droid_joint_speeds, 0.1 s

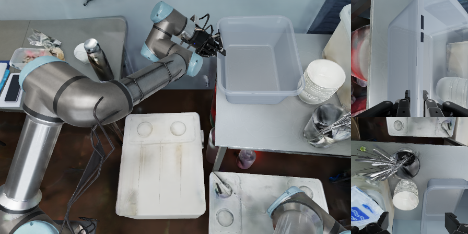R joints 44 -127 111 -95 -71 -41, 371 -463 1218, 48 -2 -87, 2 100 -1, 88. L joints 56 -38 64 -147 -129 136, 709 -124 933, -2 -75 -66, -1 -66 75, 19. Camera 6 -1 1728, 46 6 -89, 3 -100 -5

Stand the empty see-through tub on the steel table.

[0.00, 0.00, 0.00, 0.00, 0.00, 0.00, 0.00, 0.00, 0.01, 0.00, -0.01, 0.00, 0.00, 1.00]
